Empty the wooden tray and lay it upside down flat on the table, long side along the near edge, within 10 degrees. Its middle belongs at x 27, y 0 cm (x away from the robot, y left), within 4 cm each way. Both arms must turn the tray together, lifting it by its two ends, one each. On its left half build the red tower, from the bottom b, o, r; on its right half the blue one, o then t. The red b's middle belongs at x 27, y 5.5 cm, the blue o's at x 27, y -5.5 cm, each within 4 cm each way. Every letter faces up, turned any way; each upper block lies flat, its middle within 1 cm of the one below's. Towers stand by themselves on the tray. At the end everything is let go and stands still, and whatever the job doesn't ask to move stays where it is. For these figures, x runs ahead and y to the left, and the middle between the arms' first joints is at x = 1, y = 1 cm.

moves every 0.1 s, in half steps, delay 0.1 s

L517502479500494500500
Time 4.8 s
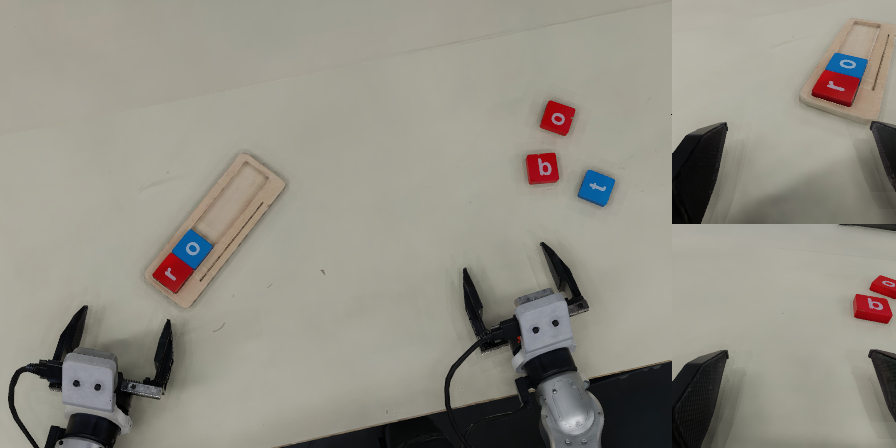C576 R541746302470524592594492533083e553722212 L443745285515530594599504484082e450723197

L532506456500488498500
L544502454502502502500
L545494469503522505500
L542494482503538507500
L540498486501544504500
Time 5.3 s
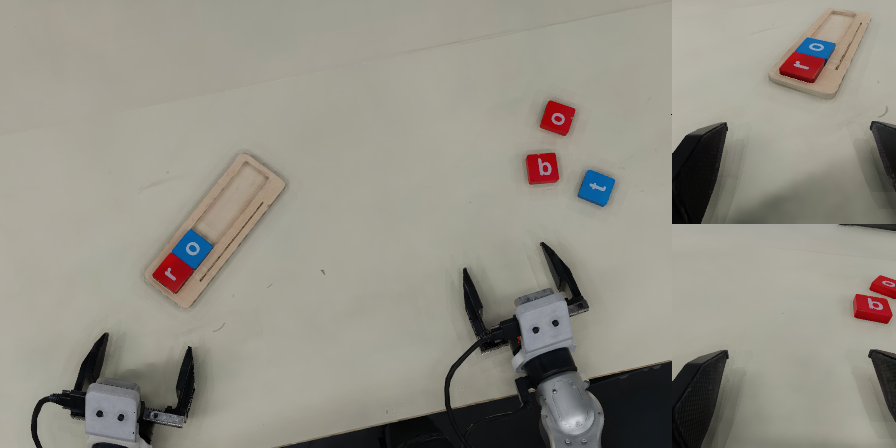C576 R541746302470524592594492533083e553722212 L450746278517530594598504481082e454721191

L535502489499546504500
L532500492499546504500
L530502492499546504500
L526504491499544504500
L524504493500544502500
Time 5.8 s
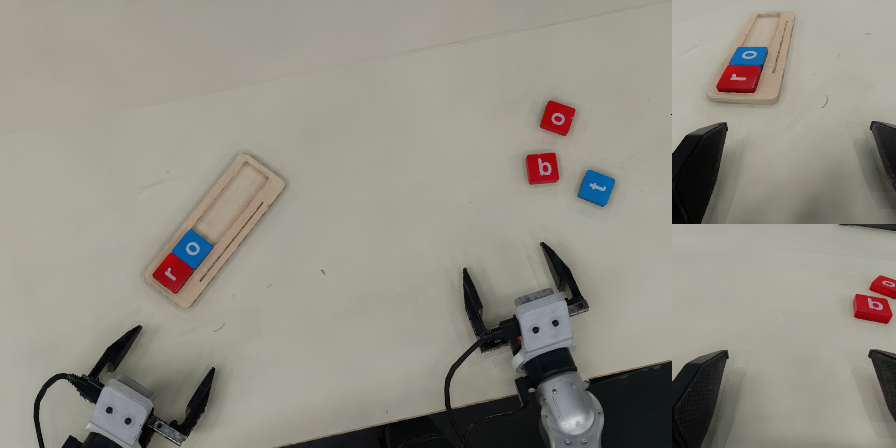C576 R541746302470524592594492533083e553722212 L456746276544531584587508451082e447719194

L522504492498546502500
L520504492498534502500
L518504491498520502500
L514502493498508500500
L505500497
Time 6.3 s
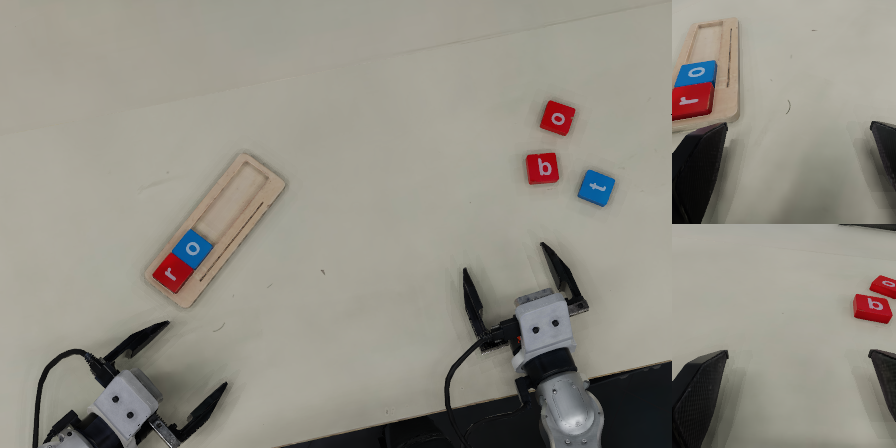C576 R541746302470524592594492533083e553722212 L461746275566533568570508429082e441719200

L498474502
L491452502500498502500
L469452522500480498500
L447470540501464496500
L429486555501454494500
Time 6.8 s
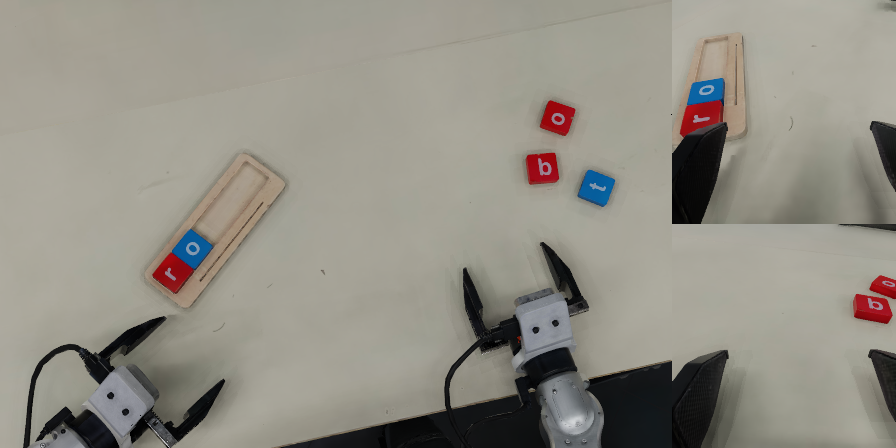C576 R541746302470524592594492533083e553722212 L459741276563533570572508431082e439717199

L427490558501454494500
L445498540499468496500
L445500538499466496500
L438498544499462496500
L448496536500468498500
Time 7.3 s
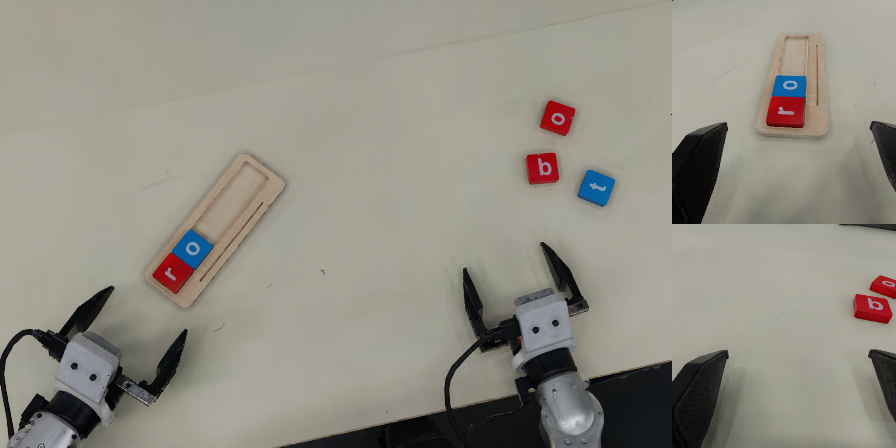C576 R541746302470524592594492533083e553722212 L448739286543531585588506453082e440719203

L443500537498468498500
L438498544499462496500
L450498537499468496500
L446500536498468498500
L438500542500464498500
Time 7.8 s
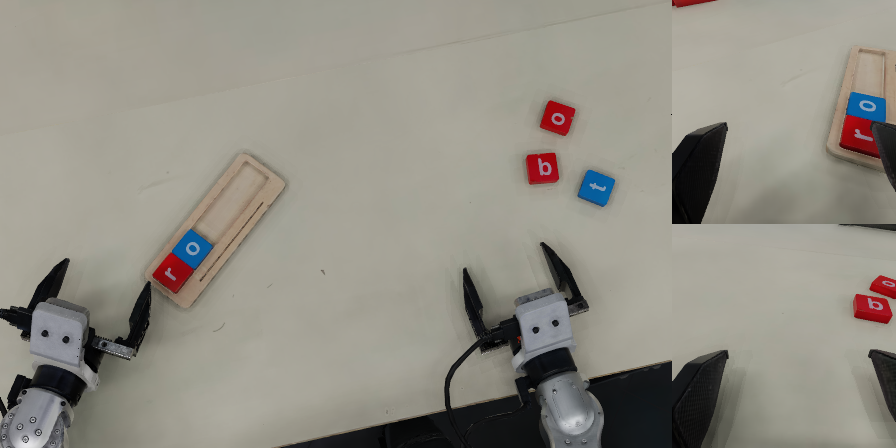C576 R541746302470524592594492533083e553722212 L438739296523530593597504475082e442722209

L448498536500470498500
L452508527498474500500
L453510529498476500500
L461516529500482500500
L471524521500490500500
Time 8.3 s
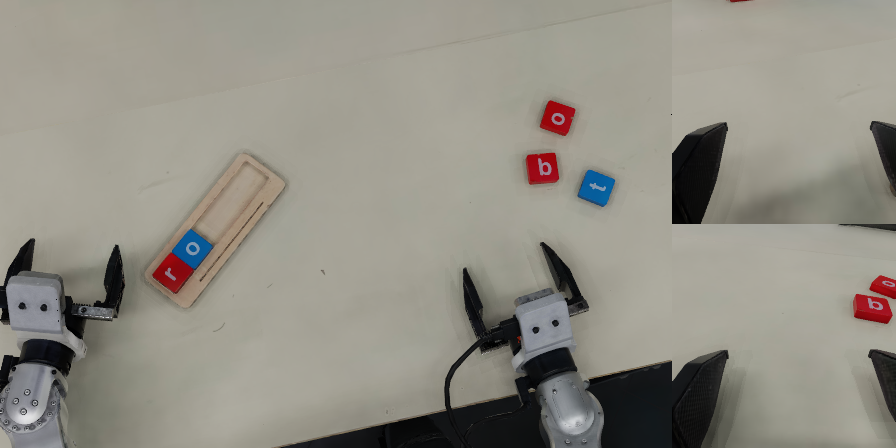C576 R541746302470524592594492533083e553722212 L429740304505530595600501494082e442723216

L483522511
L493518507
L499508504
L501500506
L501494506
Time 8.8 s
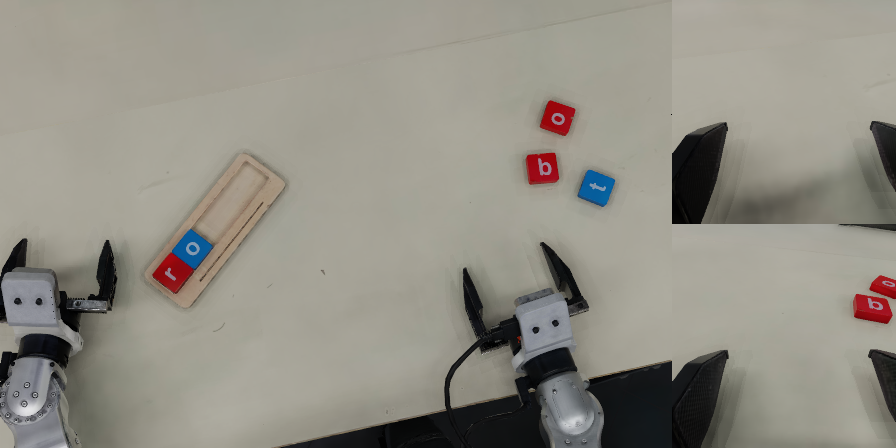C576 R541746302470524592594492533083e553722212 L426745305502530595600501498082e443723218

L501494506
R503480496 L502476502
R503460495499500504500 L504460503
R509452486496502518500 L510460502492498498500
R514456480495502534500 L514472501485492493500
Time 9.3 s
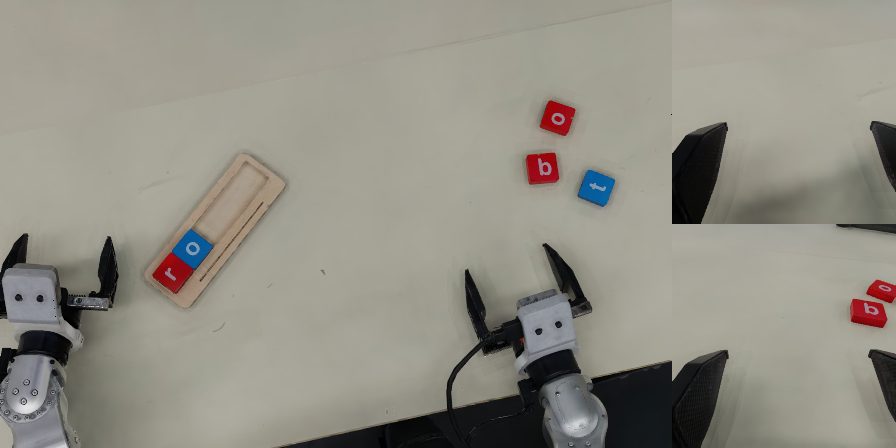C576 R541743301470524592594493533083e554721210 L428741305503530595600502497082e443723219

R517462475491504543500 L522484501476490489500
R517464477489504545500 L528486502474490486500
R512462482487504544500 L531492500473490484500
R507464487483504543500 L531496498473488484500
R501464494477506540500 L529498498470490486500
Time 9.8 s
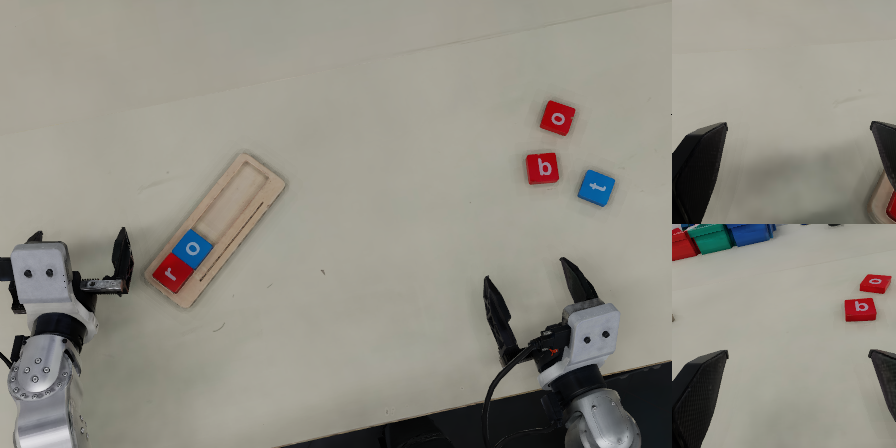C576 R544736297466522592593523528083e555718207 L433737306500545589600493504082e443722223

R496468499473506539500 L527498495470490486500
R486474507468506536500 L526502493468490485500
R481480512466506534500 L528502494468490485500
R476490517463506529500 L524502491468492487500
R473498521461506529500 L525504489468492487500
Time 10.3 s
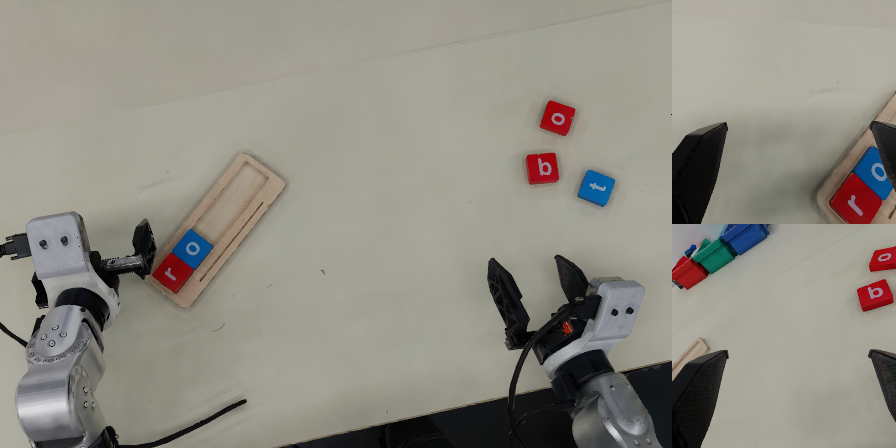C576 R542730298465531588584552515083e558720212 L439735306499562578598484514082e446720234

R467506530460506526500 L523508486468492485500
R468516536458508526500 L533504490469496483500
R462522543456510524500 L534498493471496482500
R456528546455512521500 L536496493473498482500
R451532549456514517500 L531498490473496482500
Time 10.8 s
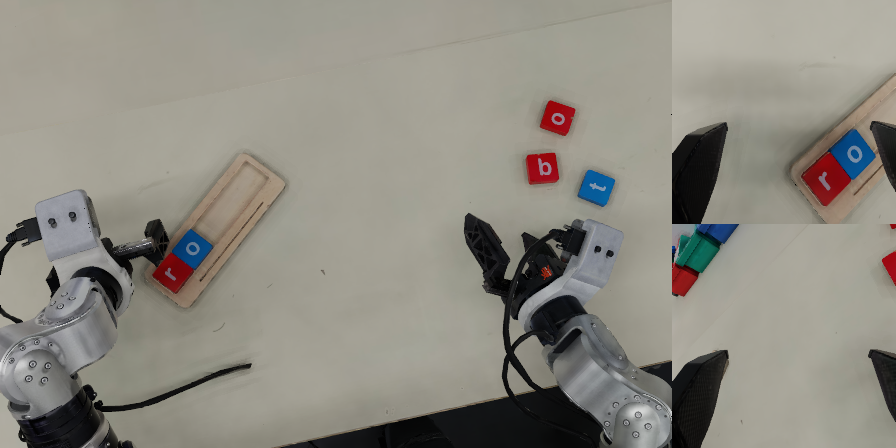C576 R535730307464548580574567493083e558723230 L443735305499579562595481526082e445715243

R449534551456516515500 L527498489473496484500
R447534550456518513500 L528500492473496482500e503480523
R465526530470512508500 L519500496484498489500e499486514
R483516511483506503500e472502525 L510496500493500494500
R496506499e484502507 L502494502
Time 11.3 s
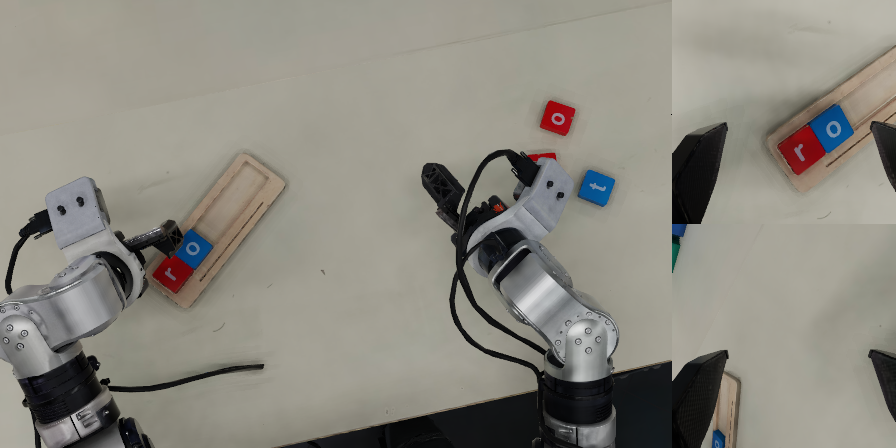C576 R525735316467565569565568467083e551724246 L448736303505588547591476534082e446711247

R497498504 L502494502
R503494505 L501492504
R499494506 L503492505
R497494504 L502494502
R500496502 L502496502
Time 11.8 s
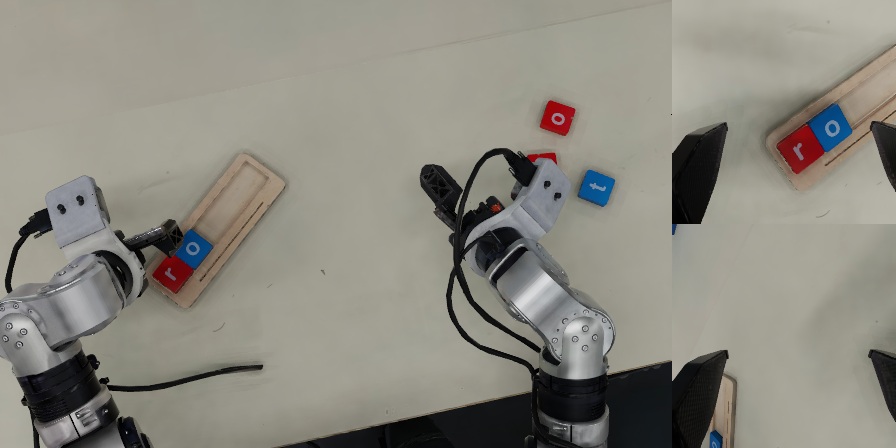C576 R525736316468566568565568465083e549724246 L448736303505588547591477534082e445711247

hold
hold
hold
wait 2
L500482518488500498500
L500482518488500498500
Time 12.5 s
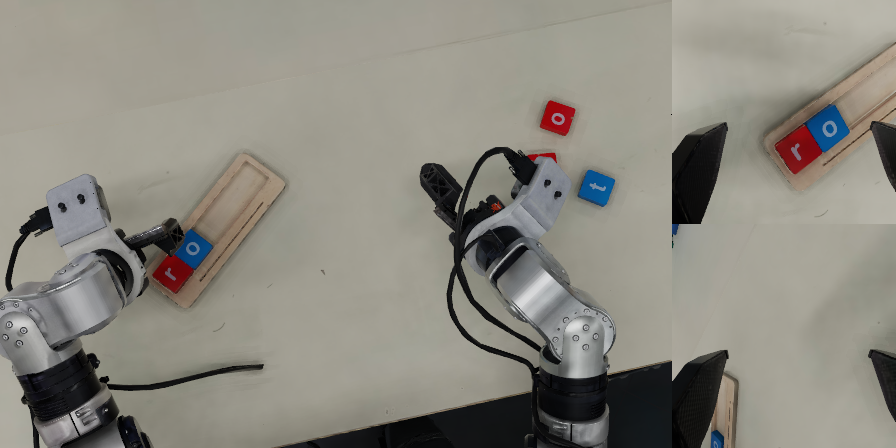C576 R525735316468566568565568465083e549724247 L448734303506588547591477533082e445710248

L500494510490498498500
L503510495495498497500
L500504498
L500504498
L502504498
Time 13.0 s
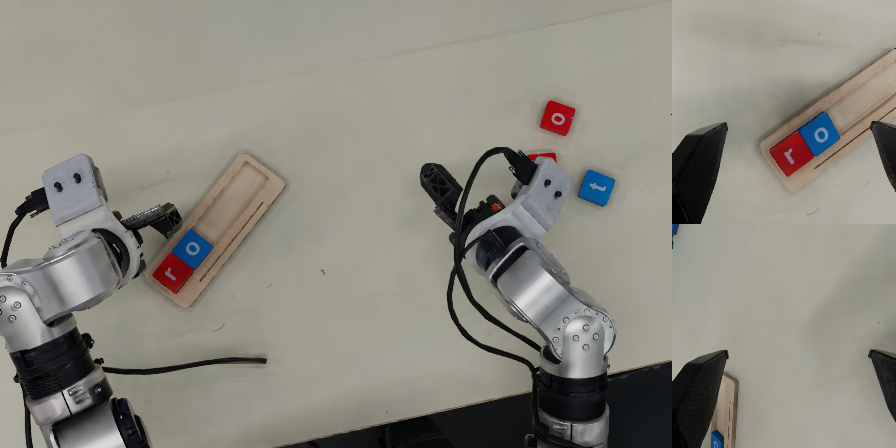C576 R525735316468566568565568465083e549724247 L448732306506590543591477535082e445705252

hold
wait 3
L505480515487498501500
L508458530476494505500
L512456533471484512500
L511474525471476521500
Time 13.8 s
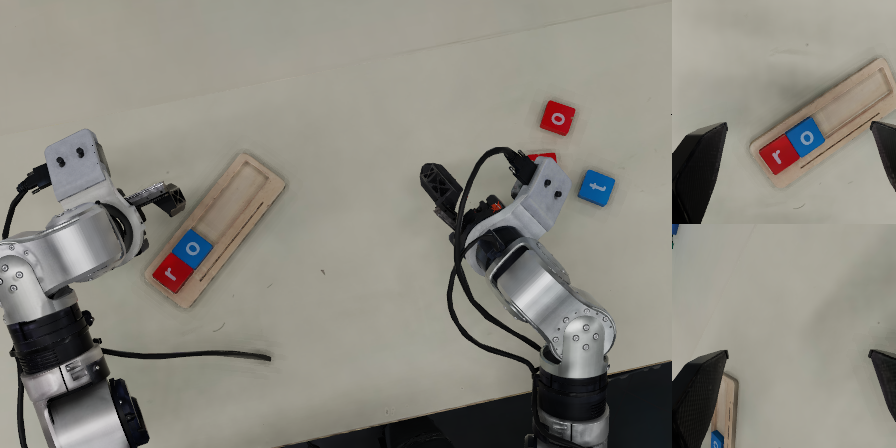C576 R525735316468566568565568465083e549724247 L449727310504593537591481537082e446698256

L510490522480470528500
L505492524485468534500
L503500527495468536500
L498502528501466537500
L497510526510470539500
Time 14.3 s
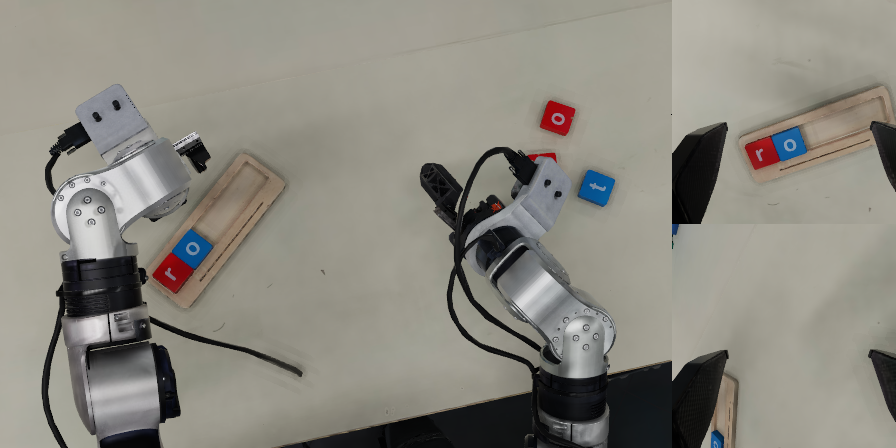C576 R525735316468566568565568465083e549724247 L453724315483595525584501554082e453687262

L495508525516472540500
L495508525522476539500
L493508523524476540500
L490512516529480539500
L490510510531484539500
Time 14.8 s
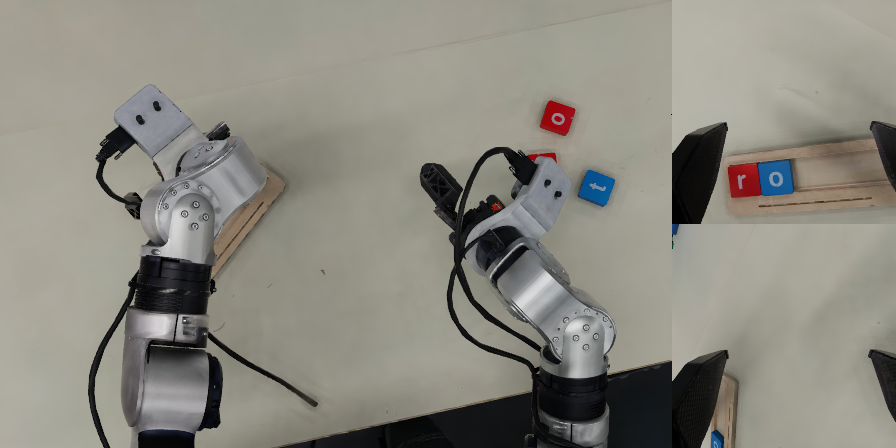C576 R525735316468566568565568465083e549724247 L455731320452583527568516571082e461694262

L489510502535490538500
L493506496537494538500
L500506482542500535500e511586447
L510506473544504534500e513586435
L514500462541506527500
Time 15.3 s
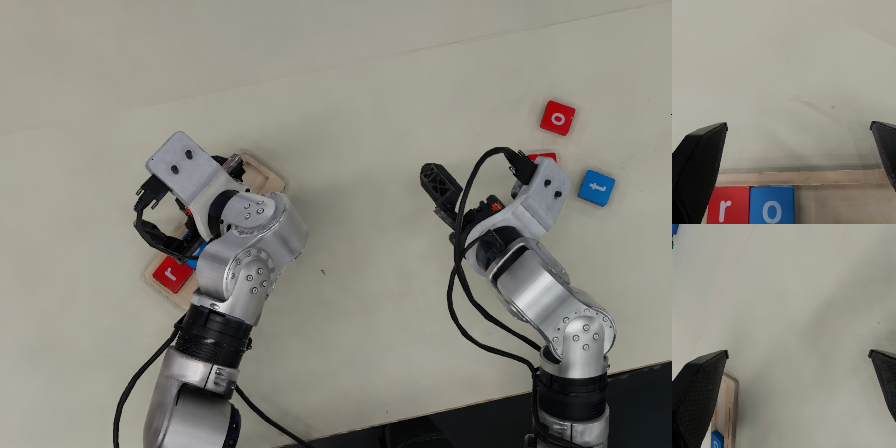C576 R525735316468566568565568465083e549724247 L454740317433563539561515578082e463709254

L514490462538506522500
L522490464532510515500
L516488473524508513500
L511488478518506510500e511526457
L508492479513506507500e512522462
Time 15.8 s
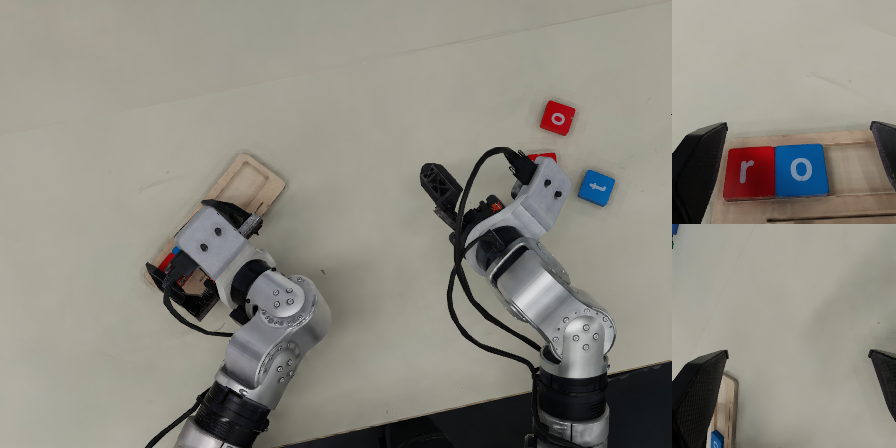C576 R525735316468566568565568465083e549724247 L456742307429546553563507578082e463722240

L504494480511504504500
L501490486511504506500
L505492487509504504500
L507494487507504504500
L505496487507504504500
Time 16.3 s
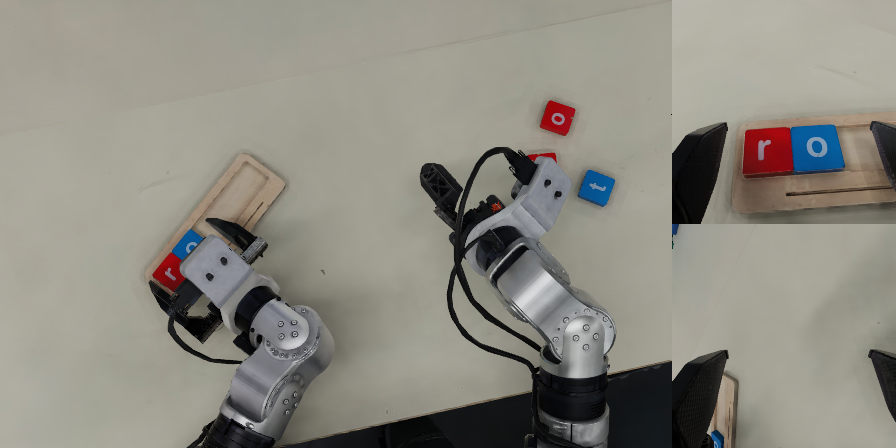C576 R525735316468566568565568465083e549724247 L457743303430542557564503577082e464725234

L505498485507504504500e516510471
L504496489505502503500e517508477
L501492496
L498490502
L500494502
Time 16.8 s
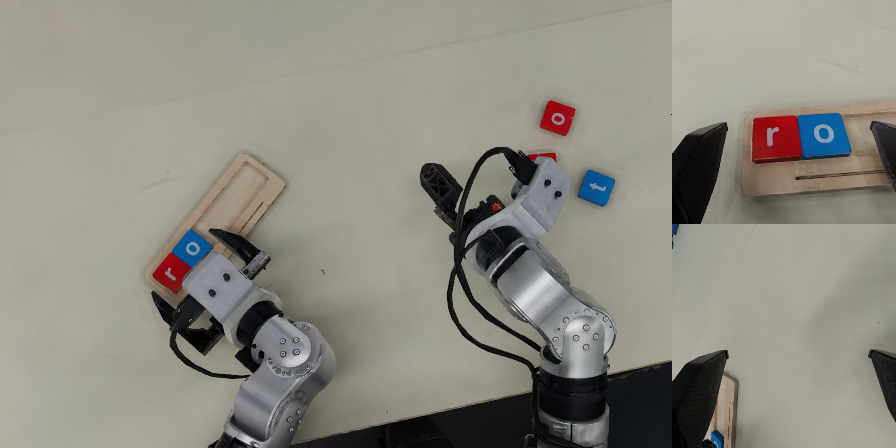C576 R525735316468566568565568465083e549724247 L458743301430541559565502576082e465726230

L502494500
L502494500
L502496500
hold
hold
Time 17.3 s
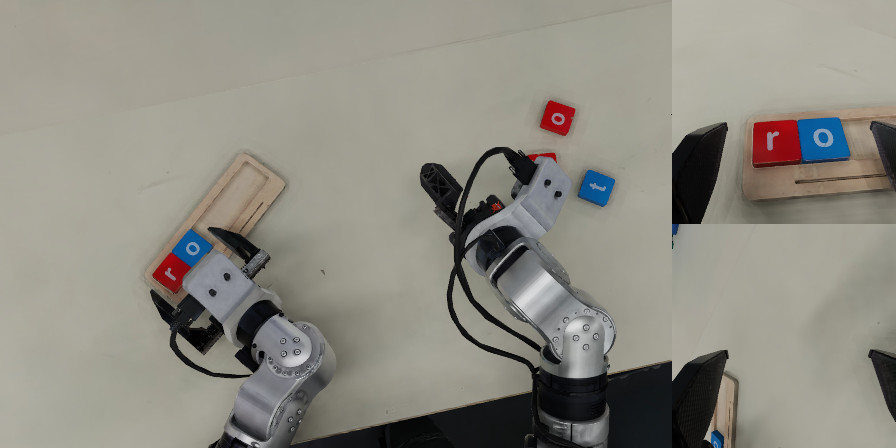C576 R525735316468566568565568465083e549724247 L458742301430539559565502576082e465726230

hold
hold
L498506502
L497510505500502500500
L494516507500504500500
L492514509
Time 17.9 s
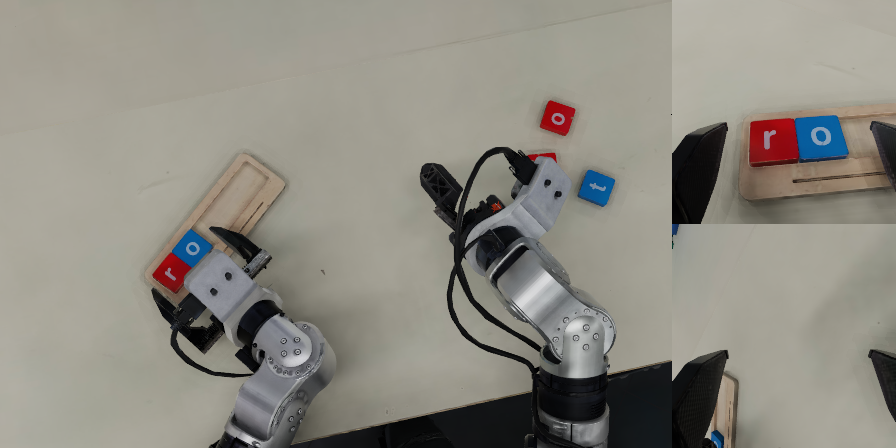C576 R525735316468566568565568465083e549724247 L458743301431539560566502575082e465726230

L490514508500502500500
L490516508500502502500
L490512508
L492512509500502500500e507500497
L492510509e507500497
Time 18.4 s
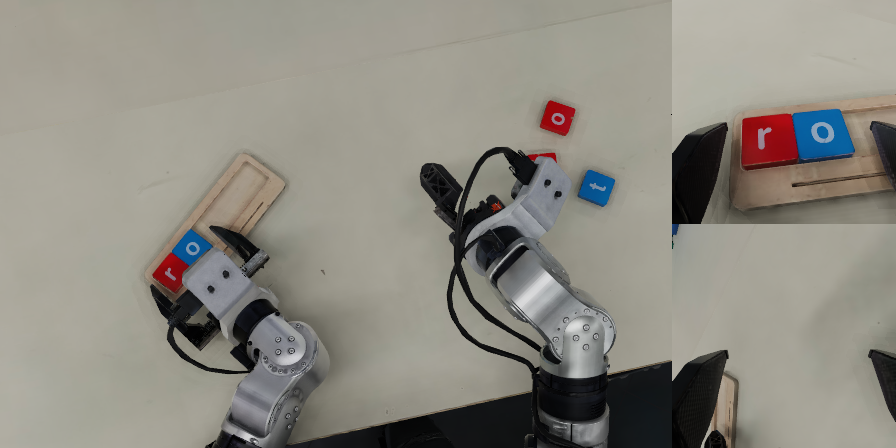C576 R525735316468566568565568465083e549724247 L457747303432539562568503573082e465726230

Re500500500 L493508505e500500500
L494510501
L496508501
L500510502
L500510502
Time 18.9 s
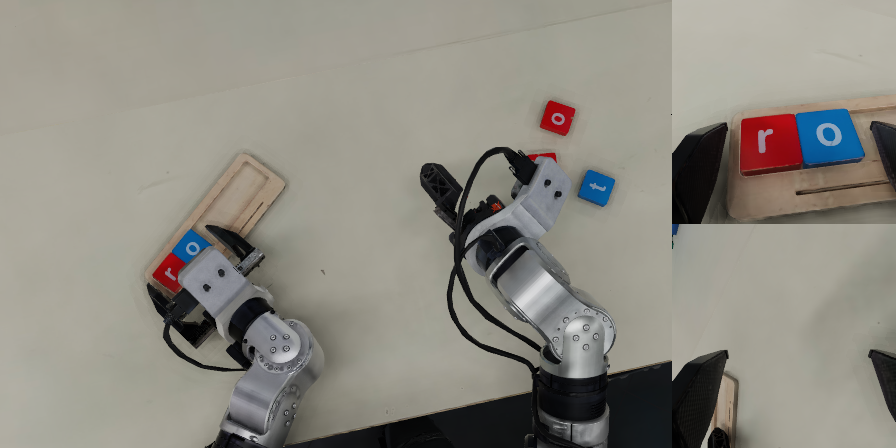C576 R525735316468566568565568465083e549724247 L456749303432540562568503573082e465727230

Re500500500 L500508502e498500502
L500512500
L500500500500500500500
hold
hold
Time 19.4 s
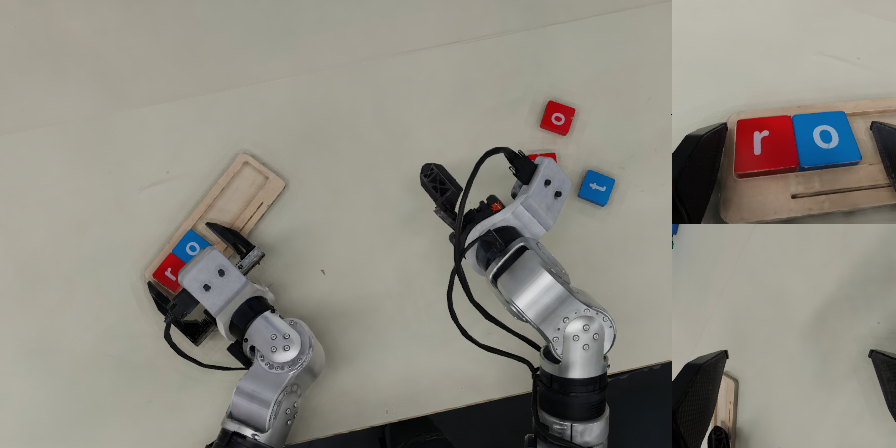C576 R525735316468566568565568465083e549724247 L456749304432538563568501573082e465726230

hold
L498502500500500500466
L500502500500500500466
L500502500500500500478
L498502500500500500484
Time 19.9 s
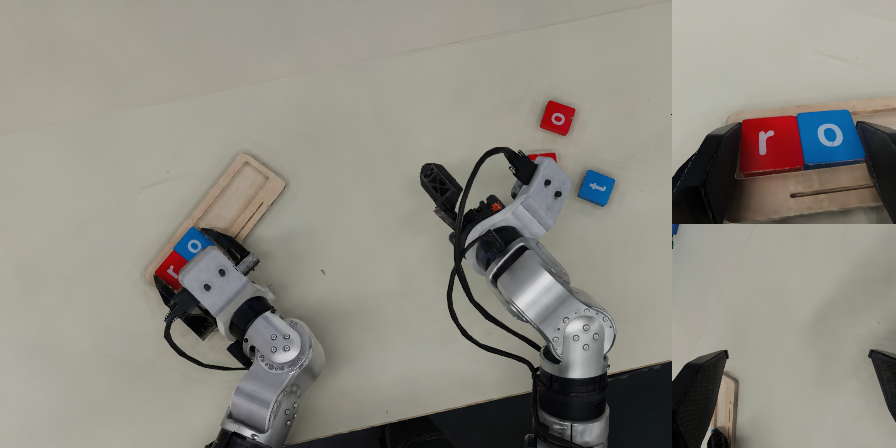C576 R525735316468566568565568465083e549724247 L456749304432539563568501573065e465726230

L500502500500500500484
L500502500500500500484
hold
hold
hold
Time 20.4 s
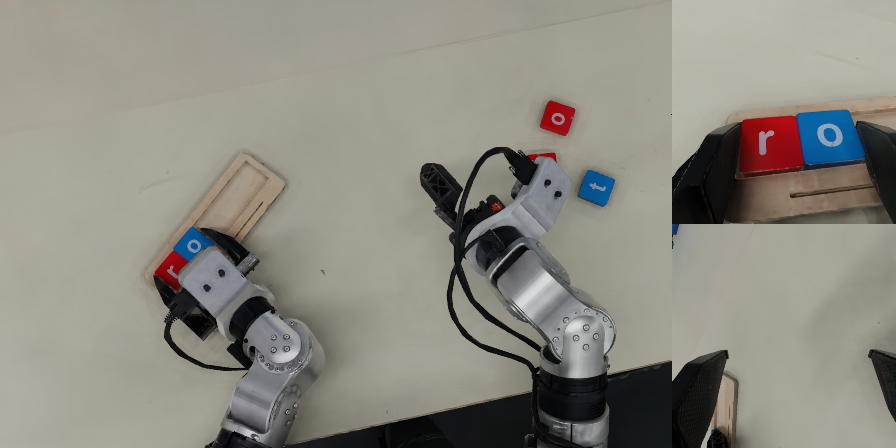C576 R525735316468566568565568465083e549724247 L456749304432538563568501573065e464726230

hold
L507500506498512500490
L516500510498526500490
L527500516498536500490
L533500517500540498490
L535502517500540498490
L533502517500540498490
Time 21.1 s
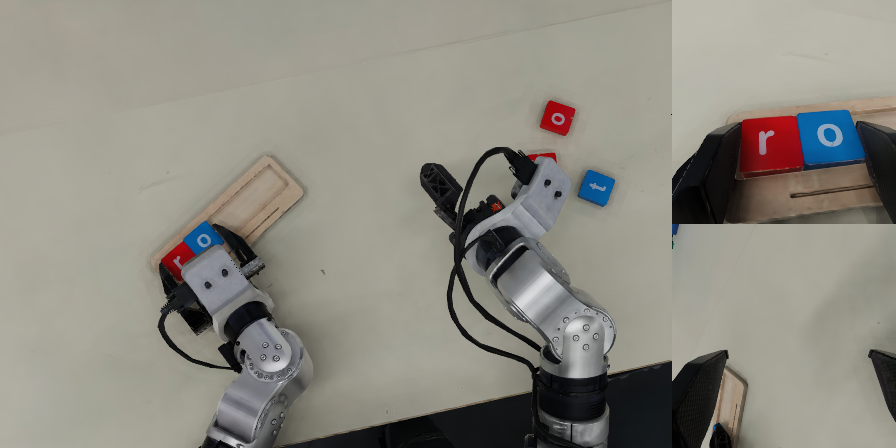C576 R525735316468566568565568465083e549724247 L459749306445538575581502559065e460727228

L535500517498540498490
L535502517498540498490
L536502516498538498490
L534502515498534498490
L526502512498526498490
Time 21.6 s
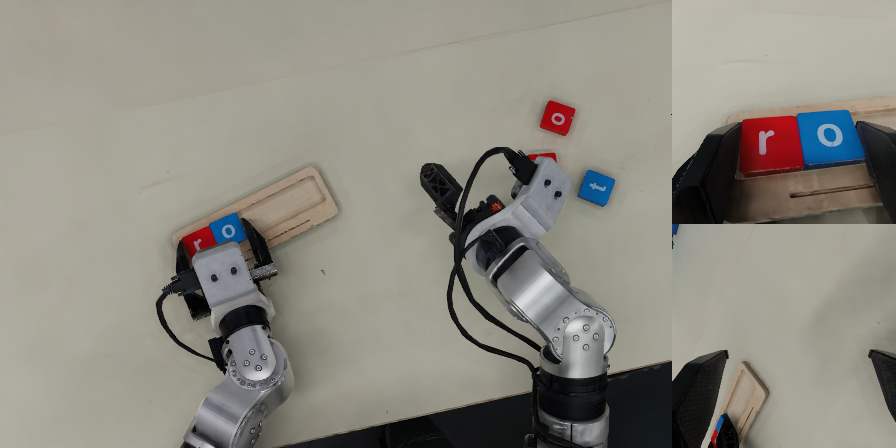C576 R525735316468566568565568465083e549724247 L465749309468538587594502534065e454726227

L523502509498526498490
L521502508498528498490
L517502508498526498490
L517502508496518497490
L517502506496512497490
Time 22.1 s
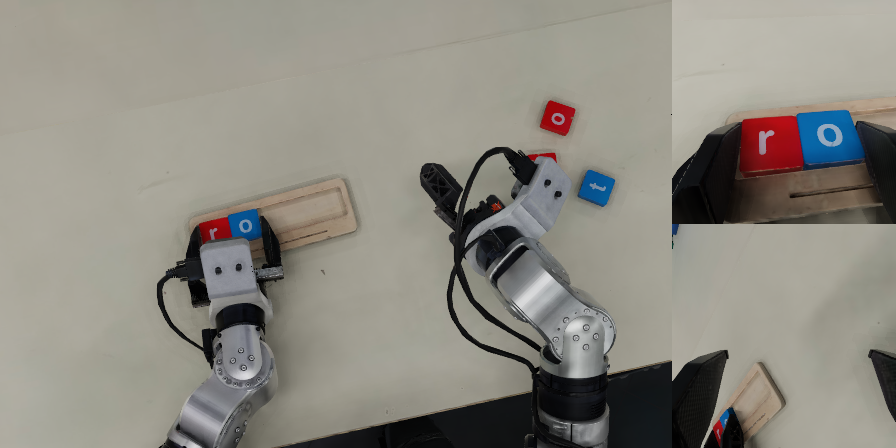C576 R525735316468566568565568465083e549724247 L469749311485538591599501515065e451724228

L513502505498506500490
L507502504
L504502503
hold
hold
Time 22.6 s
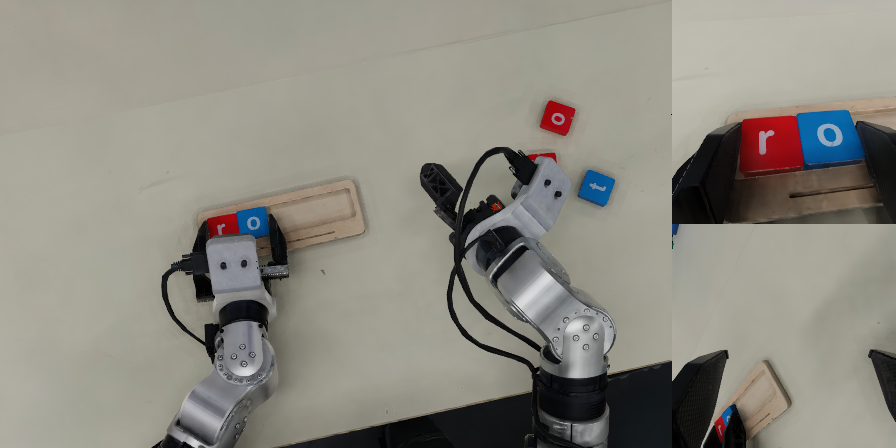C576 R525735316468566568565568465083e549724247 L471749312489538592599501512065e450724229

hold
L500502500498502500514
L500502500498502500510
L500500500498500500508
L498496500
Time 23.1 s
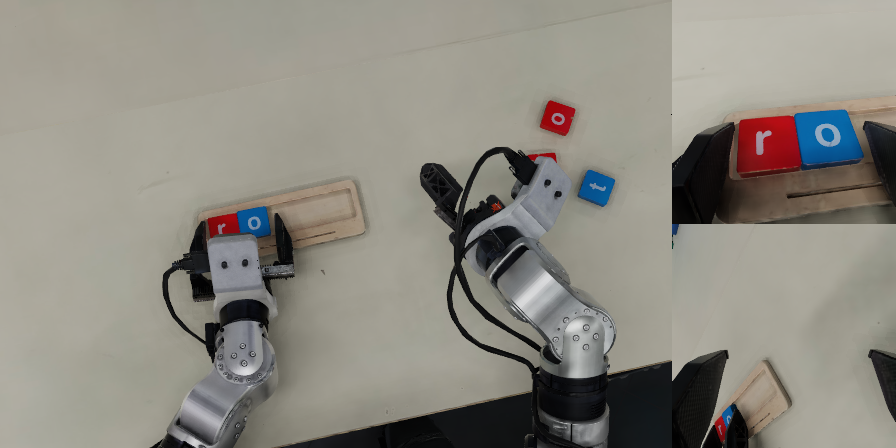C576 R525735316468566568565568465083e549724247 L472749312490539592599501511074e451724229

L496494499500492500500
L498492500500488498500
L496492499500484498500
L494494501502482498500
L493498503502486500500
